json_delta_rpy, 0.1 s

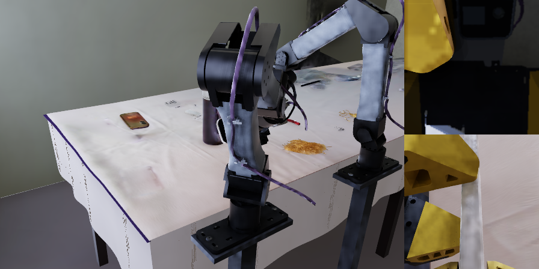R 247 -20 139, -17 85 -50, 84 -13 -52, 10. L 236 33 122, 82 -28 -49, -52 -1 -85, 78. Camera -417 617 448, 77 -52 -38, -56 -83 0

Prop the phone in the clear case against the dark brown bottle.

{"right": {"grip": 0.00}, "left": {"grip": 1.00}}
